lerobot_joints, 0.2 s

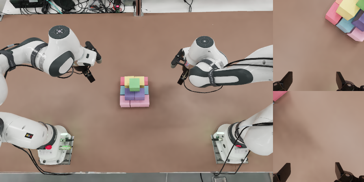R joints 43 -7 -5 -151 -1 145 -15, 335 -266 131, -1 0 -100, 81 -58 0, 86. L joints -19 -28 -20 -151 -10 126 23, 305 290 242, 2 1 -100, -81 -59 -2, 86. Camera -93 18 1039, 35 1 -94, -1 -100 -1
{"right_j1.pos": 43.1, "right_j2.pos": -7.0, "right_j3.pos": -5.5, "right_j4.pos": -150.7, "right_j5.pos": -1.4, "right_j6.pos": 144.6, "right_j7.pos": -15.3, "right_grip.pos": 100, "left_j1.pos": -18.6, "left_j2.pos": -28.1, "left_j3.pos": -20.2, "left_j4.pos": -150.8, "left_j5.pos": -9.7, "left_j6.pos": 125.6, "left_j7.pos": 22.7, "left_grip.pos": 100}

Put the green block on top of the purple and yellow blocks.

{"right_j1.pos": 43.1, "right_j2.pos": -7.0, "right_j3.pos": -5.5, "right_j4.pos": -150.7, "right_j5.pos": -1.4, "right_j6.pos": 144.6, "right_j7.pos": -15.3, "right_grip.pos": 100, "left_j1.pos": -18.9, "left_j2.pos": -28.4, "left_j3.pos": -19.9, "left_j4.pos": -150.7, "left_j5.pos": -11.1, "left_j6.pos": 124.7, "left_j7.pos": 23.1, "left_grip.pos": 100}
